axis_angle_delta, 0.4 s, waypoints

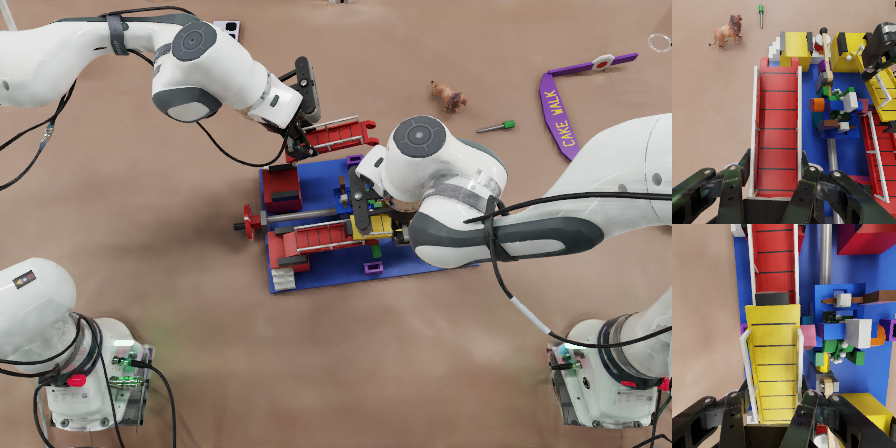R 245 -99 135, 1 -2 -100, 99 14 1, 53. L 409 76 184, 6 -43 -90, -99 -15 1, 52. Camera -94 15 1027, 35 1 -94, 1 -100 -1

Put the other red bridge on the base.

right position: 0.2 -0.9 -0.9; rotation: -0.08 -0.49 -0.87 0.6; gripper: 1.3
left position: 0.0 -0.1 0.0; rotation: 0.15 -0.20 0.97 0.1; gripper: 1.2
